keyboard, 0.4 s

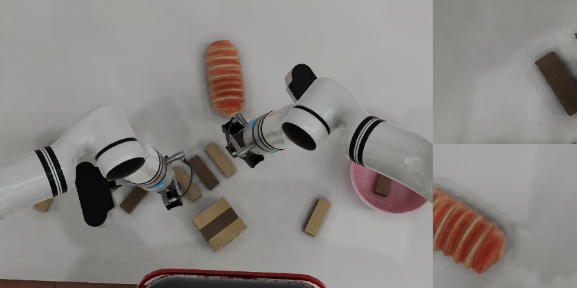R 29 1020 257, -28 95 11, 59 26 -77, 0. L -71 1021 183, 17 99 1, -30 4 95, 0. Camera 1061, 0 97 25, 100 0 0

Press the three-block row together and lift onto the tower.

L> a5 f1 s4 k1 q18 l2
